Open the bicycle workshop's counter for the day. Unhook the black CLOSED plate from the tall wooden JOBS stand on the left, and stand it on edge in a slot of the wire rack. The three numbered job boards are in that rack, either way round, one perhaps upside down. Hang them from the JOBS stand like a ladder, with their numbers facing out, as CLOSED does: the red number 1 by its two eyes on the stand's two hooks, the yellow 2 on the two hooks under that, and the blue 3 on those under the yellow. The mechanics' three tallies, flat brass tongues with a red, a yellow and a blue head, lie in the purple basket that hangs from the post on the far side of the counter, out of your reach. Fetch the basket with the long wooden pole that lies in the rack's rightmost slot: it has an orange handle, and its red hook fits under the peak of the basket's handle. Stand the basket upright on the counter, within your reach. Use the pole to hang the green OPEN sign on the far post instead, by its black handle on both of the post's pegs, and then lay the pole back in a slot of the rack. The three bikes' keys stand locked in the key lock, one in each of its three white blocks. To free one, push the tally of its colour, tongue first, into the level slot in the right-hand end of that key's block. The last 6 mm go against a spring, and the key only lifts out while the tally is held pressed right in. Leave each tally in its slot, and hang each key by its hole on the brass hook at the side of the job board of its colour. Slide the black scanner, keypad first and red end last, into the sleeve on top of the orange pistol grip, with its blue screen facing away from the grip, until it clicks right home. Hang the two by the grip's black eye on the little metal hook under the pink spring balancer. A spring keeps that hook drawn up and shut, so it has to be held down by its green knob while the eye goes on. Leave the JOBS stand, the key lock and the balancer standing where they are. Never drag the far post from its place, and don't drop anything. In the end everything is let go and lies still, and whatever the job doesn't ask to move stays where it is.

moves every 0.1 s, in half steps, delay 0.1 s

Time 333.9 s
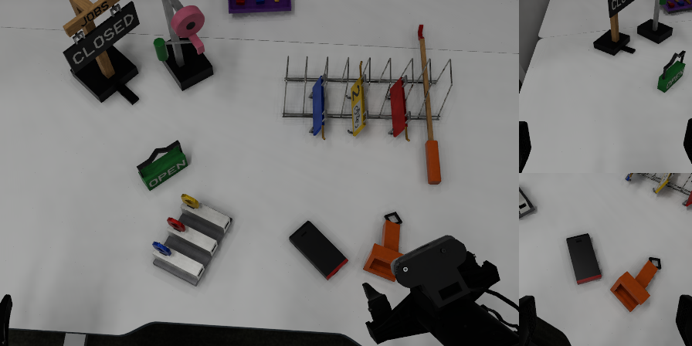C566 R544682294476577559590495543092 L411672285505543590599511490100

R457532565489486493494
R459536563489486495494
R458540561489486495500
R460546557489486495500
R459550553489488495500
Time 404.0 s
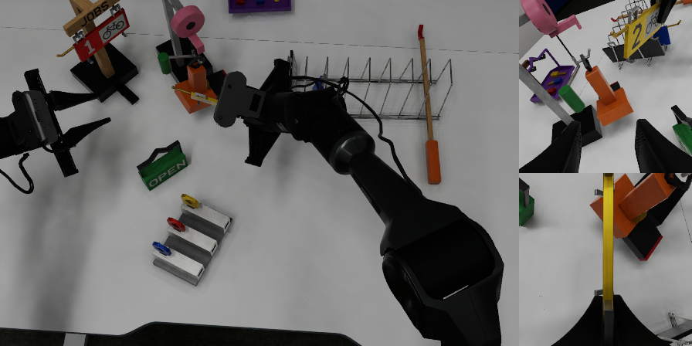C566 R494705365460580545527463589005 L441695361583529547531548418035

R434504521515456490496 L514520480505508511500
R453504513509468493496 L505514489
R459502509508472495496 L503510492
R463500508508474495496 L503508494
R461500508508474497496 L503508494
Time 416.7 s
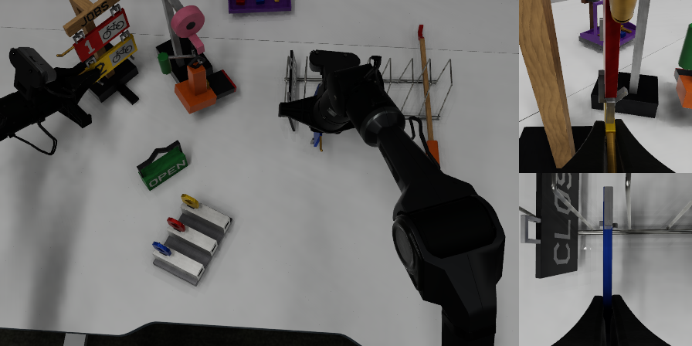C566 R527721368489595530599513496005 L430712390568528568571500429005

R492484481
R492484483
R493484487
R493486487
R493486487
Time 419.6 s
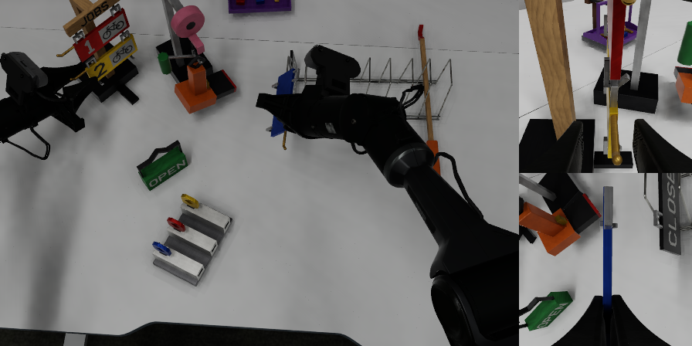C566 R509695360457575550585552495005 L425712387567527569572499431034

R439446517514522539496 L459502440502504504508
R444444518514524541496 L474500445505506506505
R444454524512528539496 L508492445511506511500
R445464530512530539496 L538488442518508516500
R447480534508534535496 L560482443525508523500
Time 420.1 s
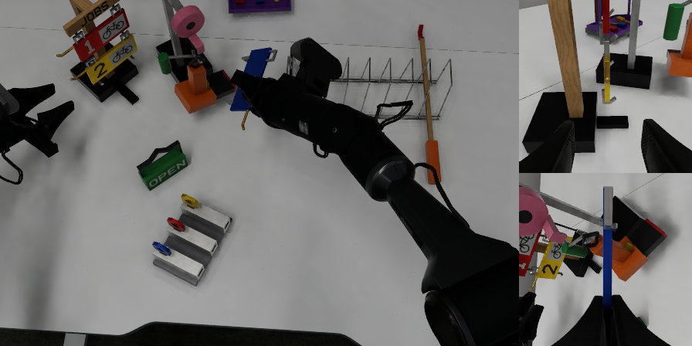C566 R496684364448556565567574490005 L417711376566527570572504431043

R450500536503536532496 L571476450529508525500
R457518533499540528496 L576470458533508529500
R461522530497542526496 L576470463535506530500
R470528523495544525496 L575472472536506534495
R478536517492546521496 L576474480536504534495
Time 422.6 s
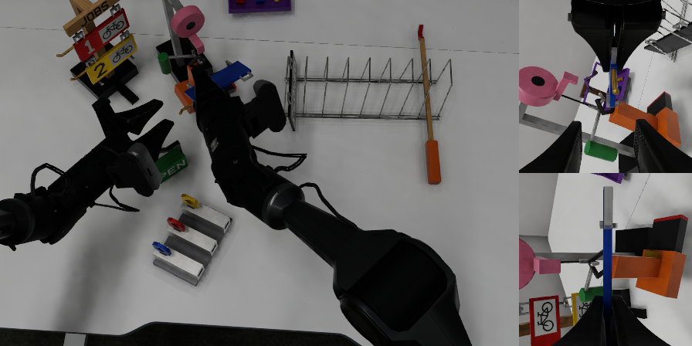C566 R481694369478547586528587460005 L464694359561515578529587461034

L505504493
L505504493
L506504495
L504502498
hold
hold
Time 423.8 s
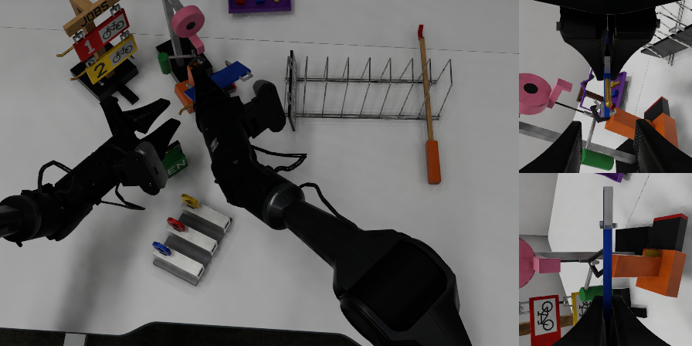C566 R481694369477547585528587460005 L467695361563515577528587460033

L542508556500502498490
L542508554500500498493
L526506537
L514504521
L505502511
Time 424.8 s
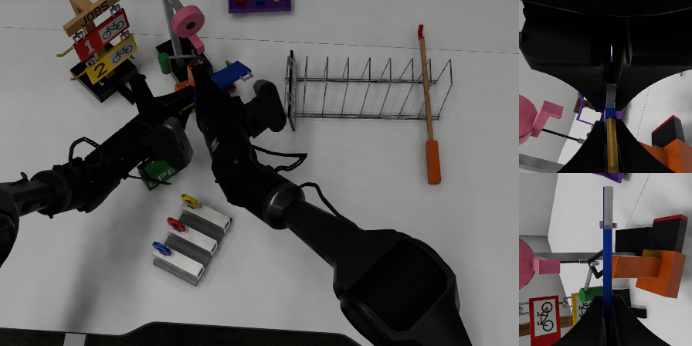C566 R482694370478547586528587460005 L475697370563515576528587460005

L498500502500500500495
L498500502500500500495
R498500498500498500524
R498500500500500500524
R498500500500500500517
L500494500
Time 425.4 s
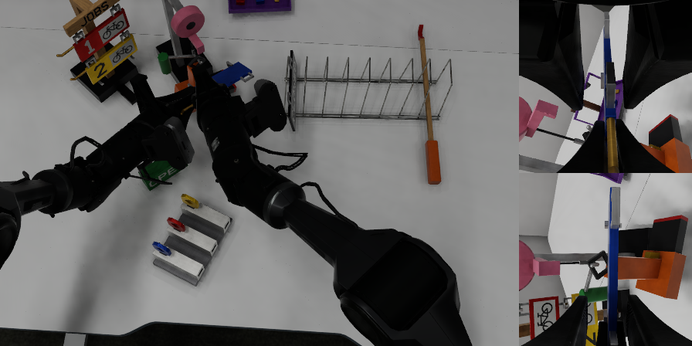C566 R482694370477547586528587460026 L475698370563516576528587459005

L500492500
L502492500
L502492500
R507488475500500498506 L502494500
R515476450500500498506 L502494500
R521470433500500498509 L500494500
R523470431500500498506 L500494500
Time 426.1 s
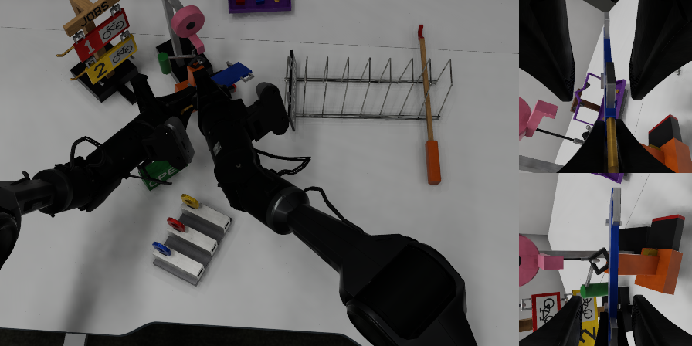C566 R483692366477547585528587460034 L475698371563516576528587459005

R535488452503500490500 L482514484495498492495
R549508472504500481500 L465532470487496487495
R565526487505500471500 L447546459478494482495
R578536492506500467500 L439554454472494481495
R588536496506500463500 L431546459470494479495
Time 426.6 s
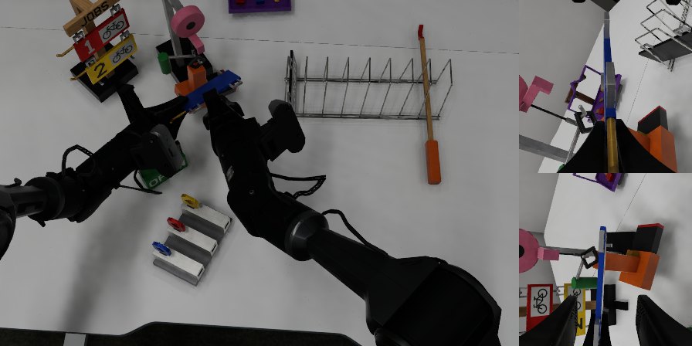C566 R489691358480548586537585462038 L470701367563516576535582454005

R593534500506498463500 L428538464469494477495
R592530498506498465500 L421528478467494473495
R590530498506496465500 L421520491465496470495
R590530496506496467500 L422516504462496468495
R590528496505496469500 L425516512460496468495
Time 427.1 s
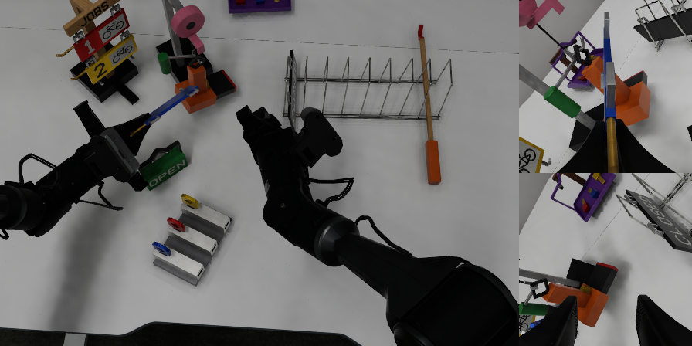C566 R506699357488549586558574466038 L454706364562521576551562441005

R590526496505494469500 L426516518461496470495
R590526496505494469500 L426522522461496472495
R590526494503494470500 L428534526459496474495
R590526494503494472500 L435542527457494475495
R588526492503494472500 L454554537459496476495
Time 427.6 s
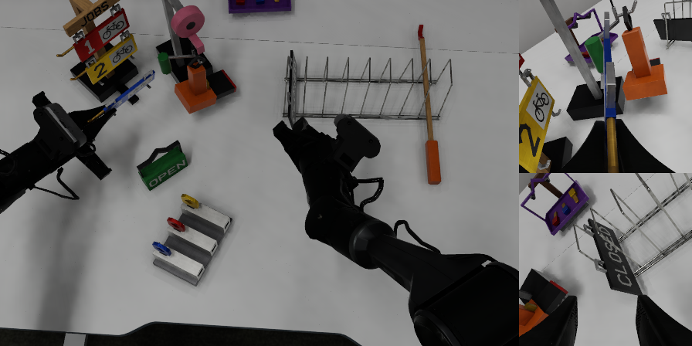C566 R523705357494550586574561470038 L438707369564524573565534432005

R588526492503492474500 L471564543461496478495
R586526493501492474500 L493572549468498481495
R586526493501492474500 L509576549472498483495
R584528491499492474505 L515576547476498486495
R583530489499490474505 L517576546479500490495
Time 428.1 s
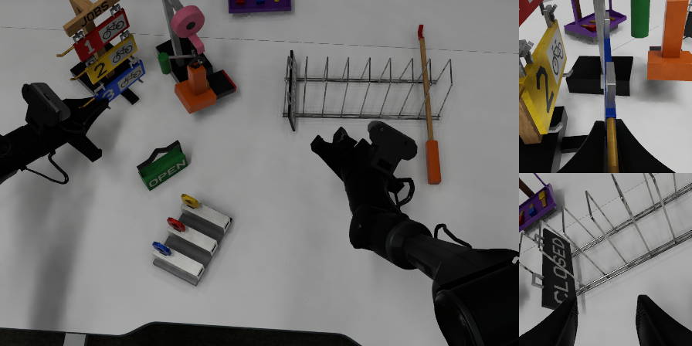C566 R540711356498552586585546475039 L434718379567528569570508429005

R583534489497490474500 L499568544485500494495
R583538487495490472500 L480562542490500499495
R581542487495490472500 L481544524494498501495
R579542485493488473500 L485530510
R579544483493486473500 L492518501
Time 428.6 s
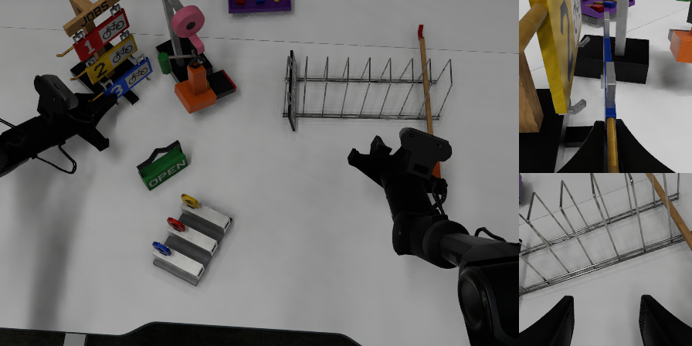C566 R557717355501554584594529480043 L433728387569530566570500428005

R577544484493486473500 L496514500
R551534486494490483500 L496512500
R543532487494490485500 L496512500
R541530487494490485500 L498512500
R543532487494490483500 L498510500
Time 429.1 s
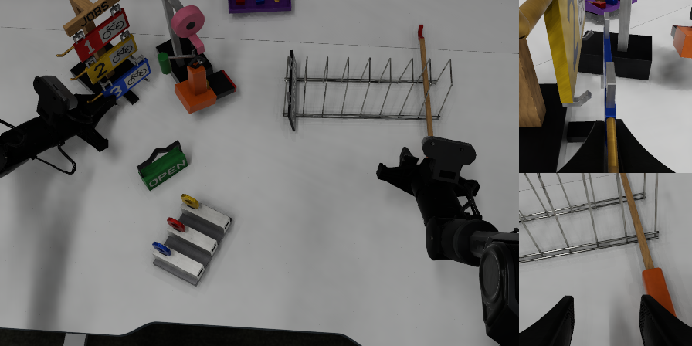C566 R570723353503557582598514487043 L433729387568530566570499428005

R531522491497494488500 L498506500
R523518493497494490500
R520516496499492492500
R522516496499492492500
R520514498499494492500
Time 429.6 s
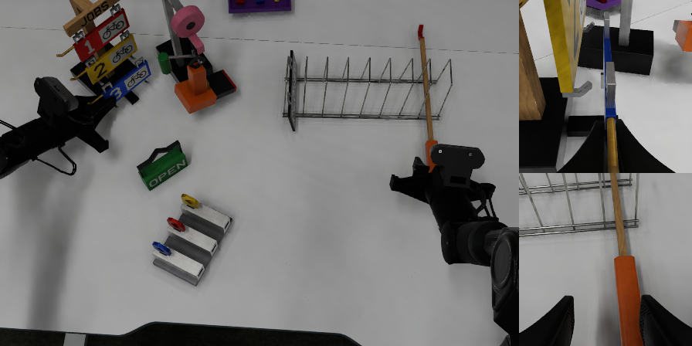C566 R576728351503560580599506492043 L433730387568531566570499429005

R516510500499496494500
R516508502499496494500
R516510500499496494500
R516512498499496494500
R510510499
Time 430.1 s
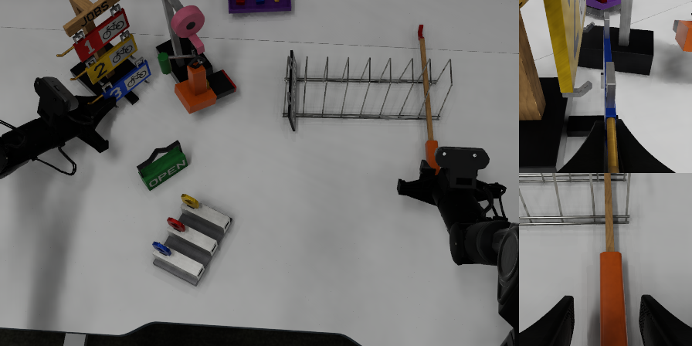C566 R579730351504561579600501495043 L433730387568531566570499429005

R506504499
hold
hold
R502512518 L496498502
R501520532 L492496505504498502495
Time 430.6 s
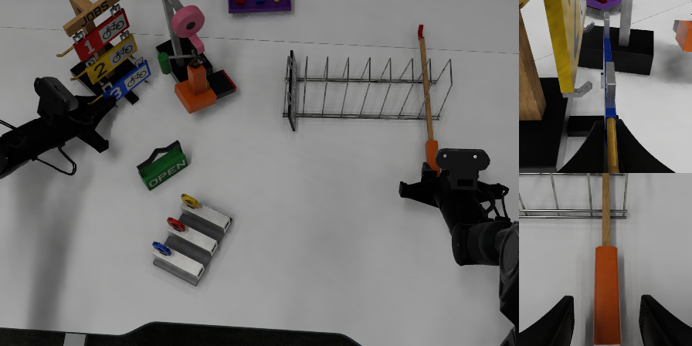C566 R580731351503562579600499496043 L433730387568531566570499429005

R500522534 L490496505
R499520530502500500493 L489498507
R497518526502500500493 L487498509
R497516525 L489500509
R496512521 L491500507
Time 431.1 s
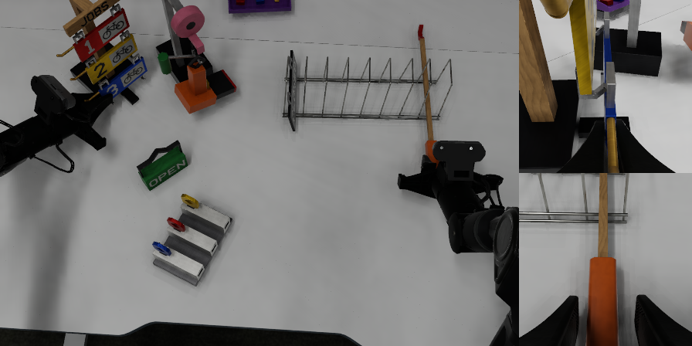C566 R581735357504561579600499496037 L431729389567530568571502430005

R496510517 L492502505
R496510515 L494504503
R495508511 L496504500
R496504504 L500504498
R496502502 L502504498
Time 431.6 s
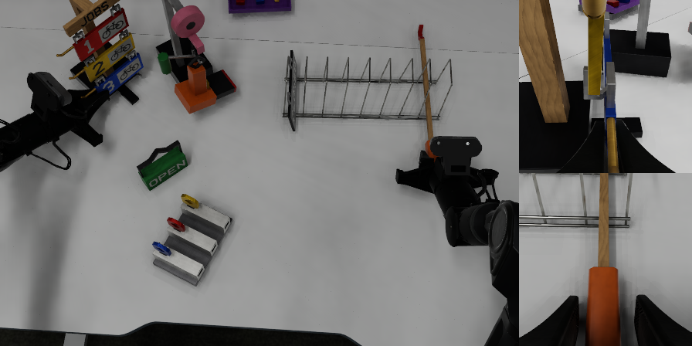C566 R581737360504561579600499497037 L429729390566530569571502430005

R496502500 L502502498
R496502500500500502463
R496502500500500502463
R496502500500500502478
R496502500500500502481
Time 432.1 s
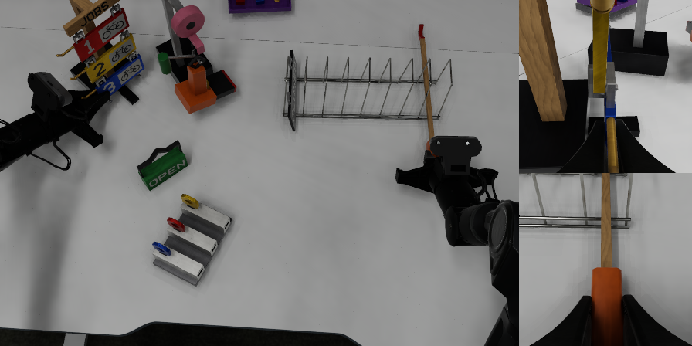C566 R581737360504561579600499497020 L430730390567530568571501429005

R498502500500500502481
R498502500500500502481
L498504500
L498506500
L498508500
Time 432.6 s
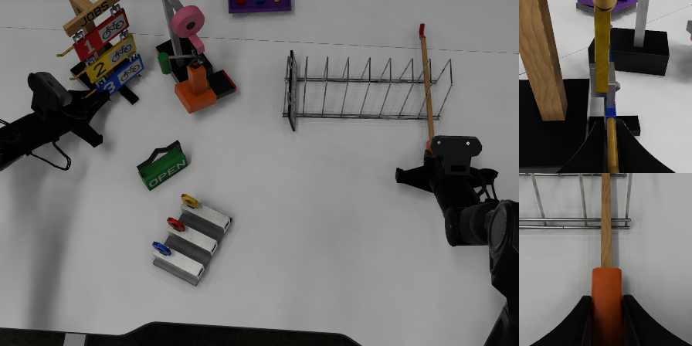C566 R581737360504561579600499496020 L429730390567530568571501429005

L500510500
L500506500
hold
hold
hold
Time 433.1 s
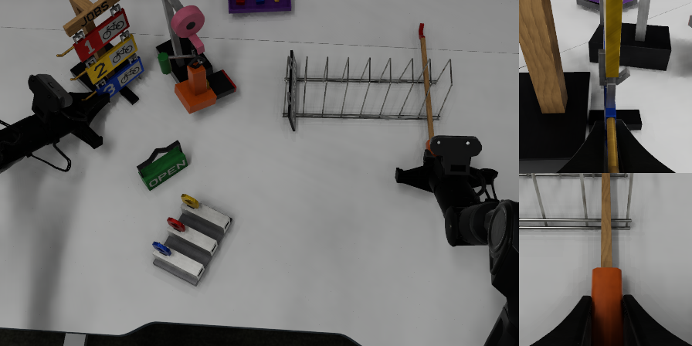C566 R581737360503561580600499496020 L429732390567531568571500430005

hold
R500470498 L502498500502500500523
R500440498 L502498500502500500523
R500416496 L502498500502500500517
R500426498 L500500502
R498424498
R498420496
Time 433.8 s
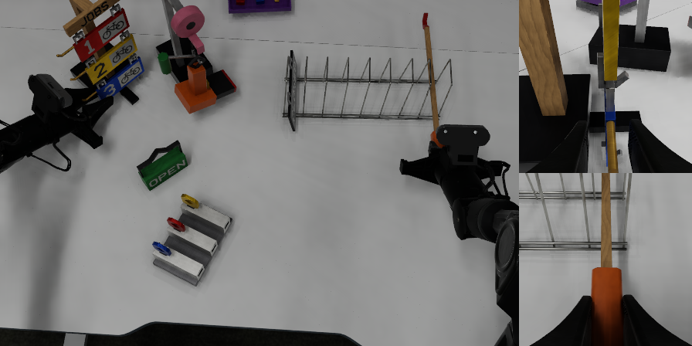C566 R580728360503561579600500496020 L429731390567530568571502429026

R500404496
R500424498
R500418504
R499410506
R499424506
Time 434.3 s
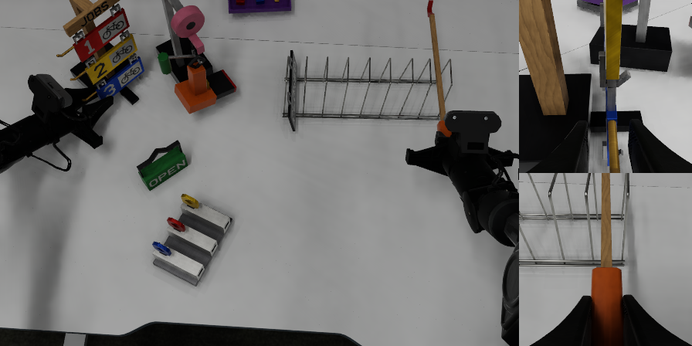C566 R580716359503563578600500496020 L429731390567530568571501430026

R490434521504500496490 L480502478500500500510
R479446532501498492490 L459502458498500500510
R462454538499496492490 L448506443498500500513
R450460540499492492490 L449506437498502502509
R440468537497492492490 L477502434498506504506
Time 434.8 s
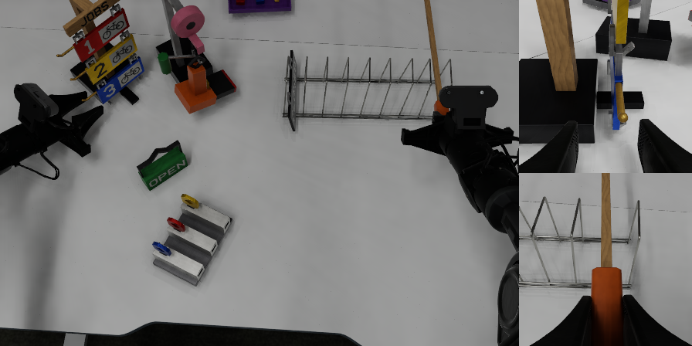C566 R575707364503563577600497499020 L422732385566530569572501431041

R433476535497490494490 L503500431496510504500
R431482530495490494490 L528496425496512504500
R429484528496490496490 L545492417496512504500
R426484522494490497490 L549488414496512504500
R424484520494488499490 L551486416496512504500
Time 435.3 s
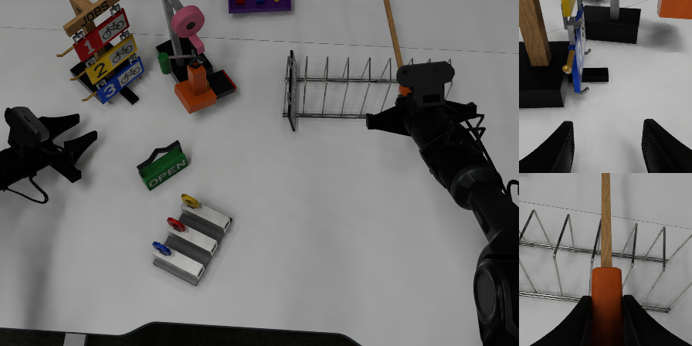C566 R561705371500566575599493507020 L423731372568533566569501428044

R423484516494486499490 L551484418496510504500
R421486513494486501490 L552482420496508504500
R421488511494486501490 L554484420496508502500
R418488509494486503490 L554486422496508502500
R418488505494484503490 L556492423494508503500
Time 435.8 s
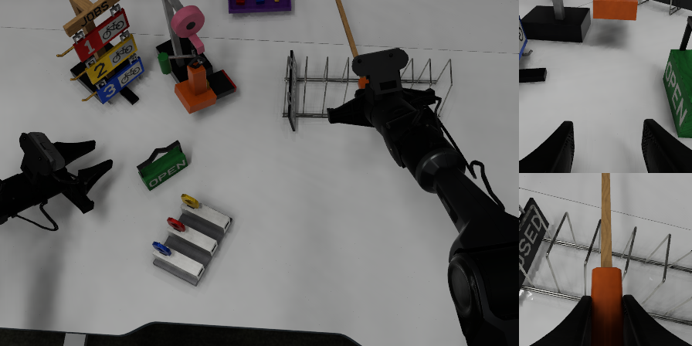C566 R544705374493571571598493517020 L432728356571536561565501424044

R418486501494484503490 L558496425494510505500
R423486496494484503490 L556510440494510505505
R429486494496486502490 L552524456494510505505
R455486497498490502490 L533520472496506504500
R473490513498494504490 L518516480496504502500
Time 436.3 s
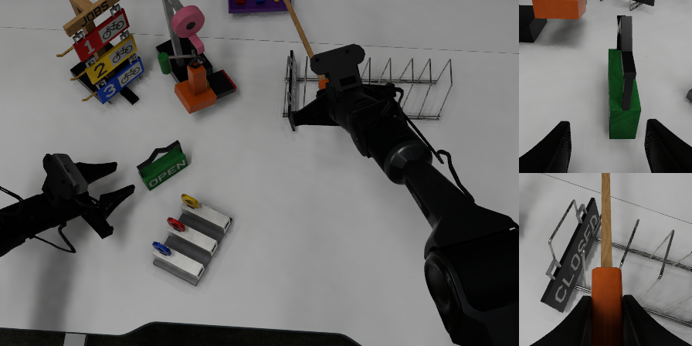C566 R529705373485574565596495528020 L443728346573539556560501420048

R485494528496496504490 L508510483
R491492527 L506510485494502501500
R497492525 L506508485494502501500
R503490526498500502490 L506508485
R507488527 L505508487
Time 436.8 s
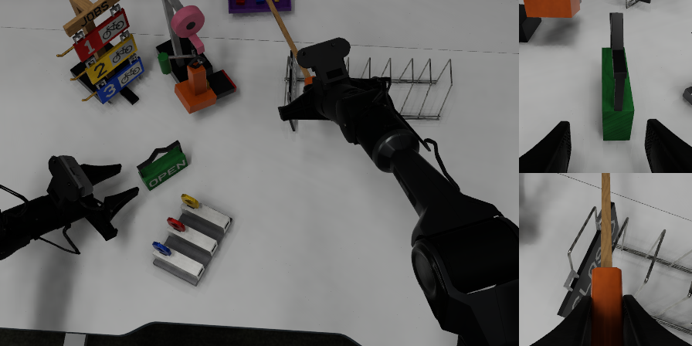C566 R524707377481576562595497531020 L444729346573539556560502420048

R509488525500500504490 L503506490
R508488521 L501504494
R506486521500500504490 L500502496
R506486521
R506484519
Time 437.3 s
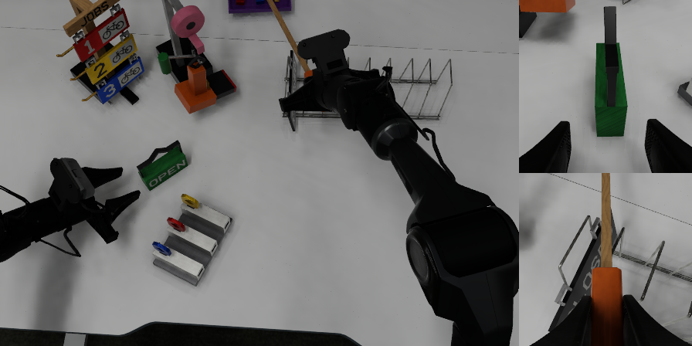C566 R525709381480577561595499532020 L444730344573541555560501420048

R507484513
R507482507
R507482505
R507480505
R507480505
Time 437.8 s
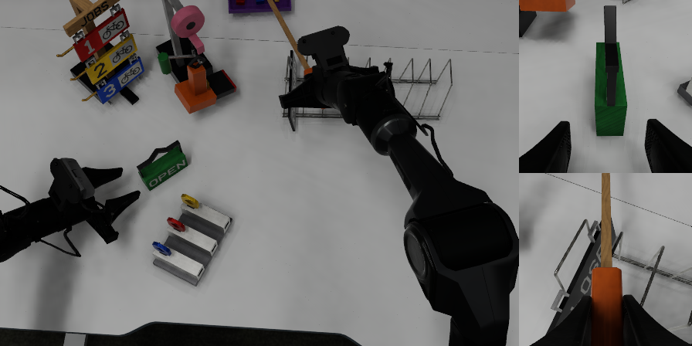C566 R525710382480577560595499532020 L444730344573541555560501420048

R505482506
R502484504
R500488502
R500490500
R500492500
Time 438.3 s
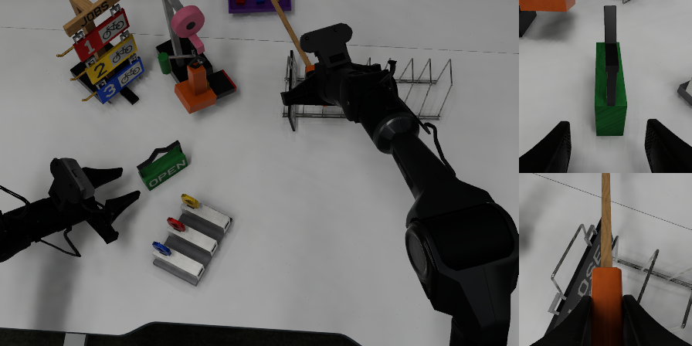C566 R525708383480577561595500532020 L444730344573541555560501420048

R500494500
hold
hold
hold
R494500517 L517508510
R488498534 L532516521
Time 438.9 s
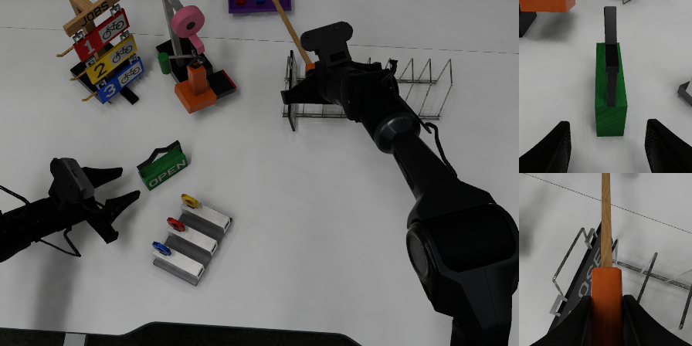C566 R525707383480576561595500532020 L444730344573541555559501420048

R481500546 L543524527
R479510547 L540526538
R483518532 L537524542500496500493
R490520519 L537522540502496498493
R492494505 L523516530
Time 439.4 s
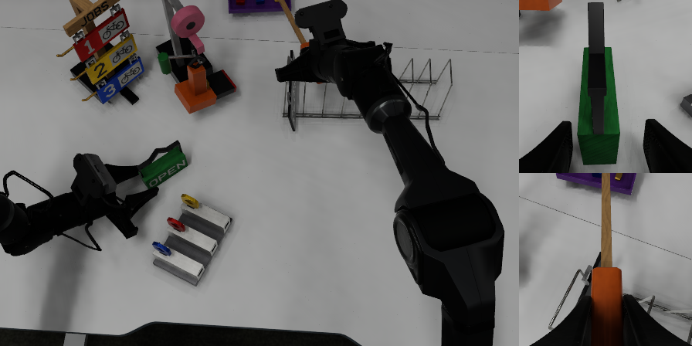C566 R523705392479575563595500531020 L452734348574541553558500419044

R494468501498498500490 L510510521
R494470499 L504502516
R494482499 L502500514
R494494499 L503500512502498500460
R494496499 L503500512502498500460
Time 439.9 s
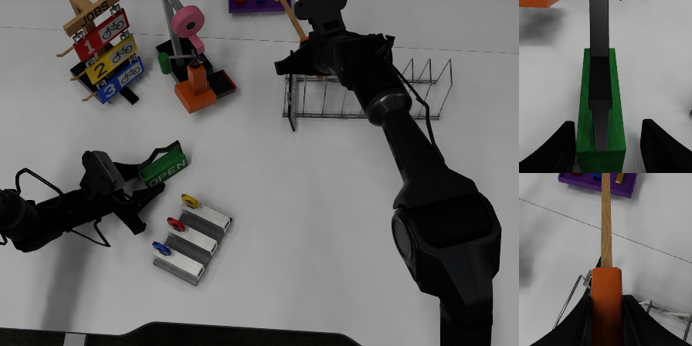C566 R523702393479576561595500531020 L454735350574541554559500419035

R494496501 L503500510500500500472
R496498500 L501502506500500500476
R496498500 L498502502500500500476
R496498500 L500502500500500500476
R496490500
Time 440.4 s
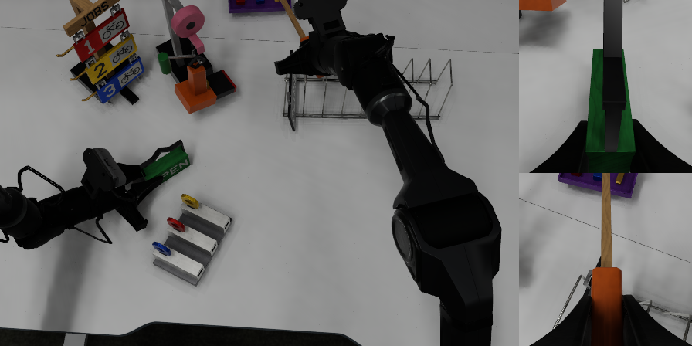C566 R523701393479576561595500532020 L454735351574541554559500420024

R496482498
R498478498 L500470498
R498478498 L500440498
R500480500 L500426496
R500474500 L501444492
R502462502 L501472490
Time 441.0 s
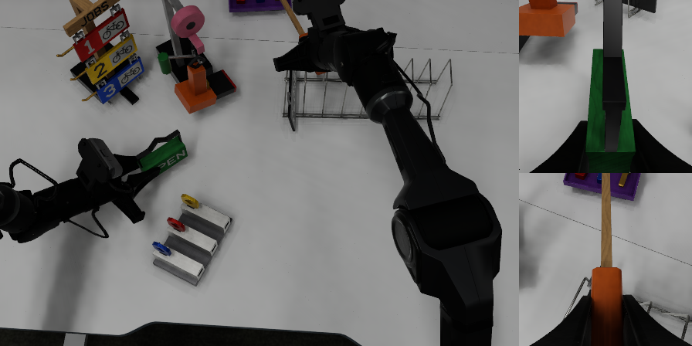C566 R522698392479577561595500532020 L454728352573540555560501420024

R502456500 L501492488
R500452500 L499496490
R501458490506502501490 L499494492
R502460478508502501490 L499492492
R501466468508500501490 L499494494
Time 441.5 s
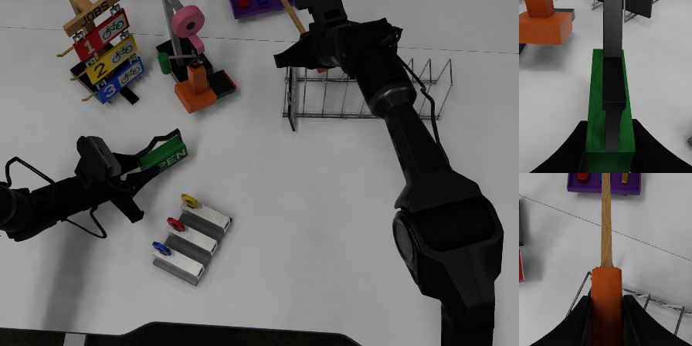C566 R522694390479579558595501532020 L454726352573541554560500420024

R500474466508500501490 L500496496
R502478464506502501490
R506480459506504499490
R511474455502506498490
R517466454500508498490
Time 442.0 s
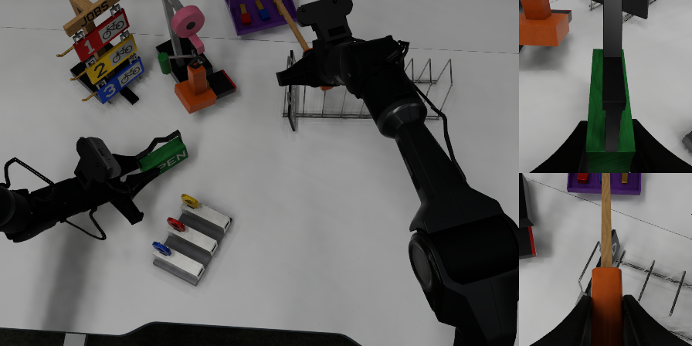C566 R523692379480580556595501532020 L455726351574541554559500419024

R515448456500508498490
R513436454500508496490
R511428455500506496490
R509426457502504496490
R512424459
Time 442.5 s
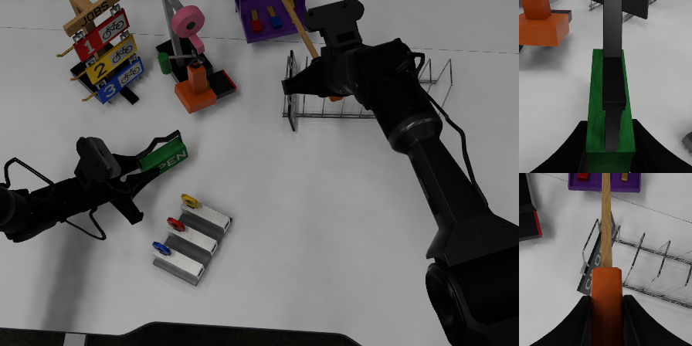C566 R526683369485583554596500527020 L455726351574541554559500419024

R514422460506502497490
R520420462508502497490
R526422461510502497490
R532428458510498497490
R535434454508496497490
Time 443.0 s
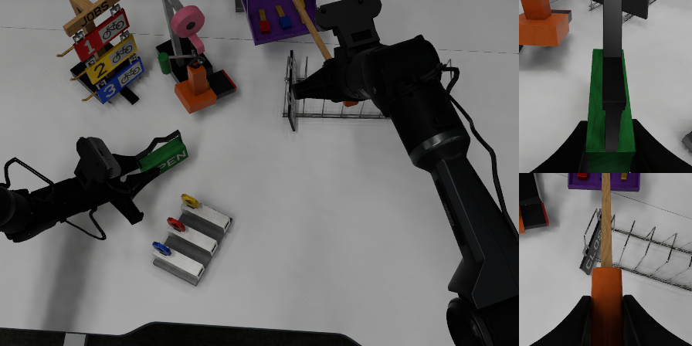C566 R529669359486583554596498527020 L455726351574541554559500419024

R537450448506494497490
R538464442504494498490
R537476436502492498490
R537482434502492498490
R537488434502492500490
